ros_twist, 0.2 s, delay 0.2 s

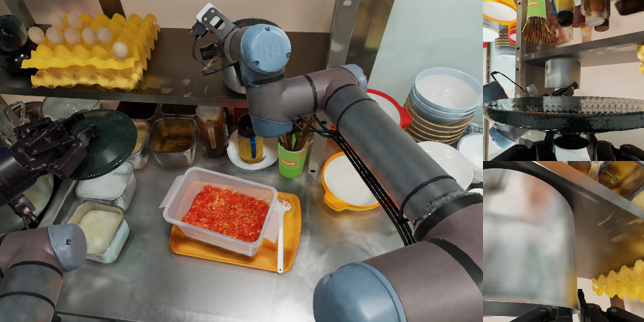R 704 108 469, 79 36 -50, -42 91 -1, 9. L 381 313 537, 79 -61 -6, 61 79 0, 38. Camera -16 7 957, 60 6 -80, 4 -100 -5

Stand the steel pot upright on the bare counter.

right_twist: {linear: {x: -0.001, y: 0.000, z: 0.029}, angular: {x: -0.16, y: -0.07, z: 0.00}}
right_gripper: {position: 0.000}
left_twist: {linear: {x: 0.000, y: 0.000, z: 0.000}, angular: {x: 0.00, y: 0.00, z: 0.00}}
left_gripper: {position: 0.000}
